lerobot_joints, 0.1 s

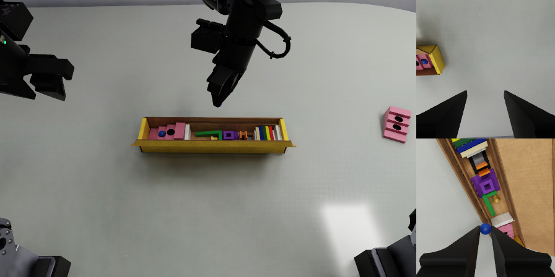R joints 36 117 90 -58 -13 -29, 305 -20 102, -6 23 -97, -91 39 15, 14. L joints -5 66 54 -57 -1 -1, 249 270 172, 35 -2 -94, 9 100 1, 50. Camera -88 8 471, 62 -1 -78, -2 -100 0
{"right_j1.pos": 35.6, "right_j2.pos": 117.1, "right_j3.pos": 90.4, "right_j4.pos": -58.2, "right_j5.pos": -13.3, "right_j6.pos": -29.2, "right_grip.pos": 16, "left_j1.pos": -5.4, "left_j2.pos": 66.0, "left_j3.pos": 54.1, "left_j4.pos": -57.1, "left_j5.pos": -1.1, "left_j6.pos": -0.6, "left_grip.pos": 56}

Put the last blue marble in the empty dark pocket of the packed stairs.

{"right_j1.pos": 41.5, "right_j2.pos": 125.2, "right_j3.pos": 99.4, "right_j4.pos": -58.7, "right_j5.pos": -14.9, "right_j6.pos": -34.9, "right_grip.pos": 0, "left_j1.pos": -5.4, "left_j2.pos": 66.0, "left_j3.pos": 54.1, "left_j4.pos": -57.1, "left_j5.pos": -1.1, "left_j6.pos": -0.6, "left_grip.pos": 56}
